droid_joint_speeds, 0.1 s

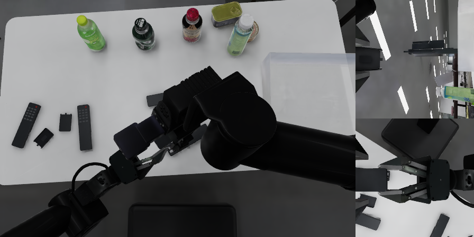R joints -70 -25 81 -106 5 44 83, 390 32 253, -15 21 -97, 82 58 0, 56. L joints -22 42 -79 -77 -140 62 5, 371 62 214, 55 -78 29, 82 57 0, 37. Camera 304 1 853, 20 2 -98, 1 -100 -2

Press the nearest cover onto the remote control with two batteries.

[0.00, 0.00, 0.00, 0.00, 0.00, 0.00, 0.00, 0.48, 0.00, 0.00, 0.00, 0.00, 0.00, 0.00, 0.00, 0.80]
